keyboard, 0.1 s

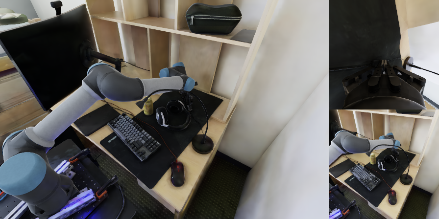R 169 653 754, 28 78 -55, 36 -62 -70, 1. Camera 697, 0 66 75, 100 0 0

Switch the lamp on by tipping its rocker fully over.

> r8 x1
